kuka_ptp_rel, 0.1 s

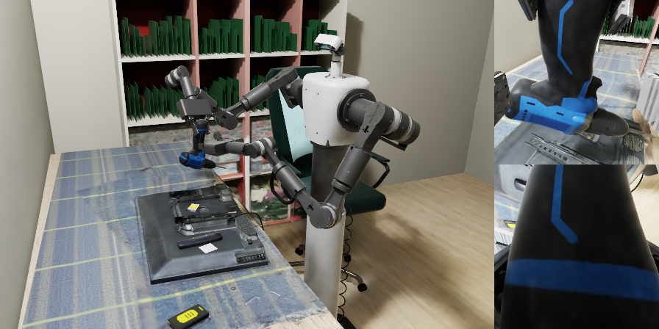R joints -29 93 87 -72 50 126 102, 564 -101 408, -12 59 -80, -92 -38 -14, 55. L joints -117 -90 142 -110 -33 44 6, 545 -54 363, 35 -93 -15, -94 -35 1, 80. Camera 980 1619 903, -32 -88 -34, -94 34 0

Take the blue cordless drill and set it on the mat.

R: PTP_REL {A1 -0.25, A2 -0.85, A3 0.49, A4 0.63, A5 -1.85, A6 0.01, A7 -2.95}
R: GRIP(13.8)
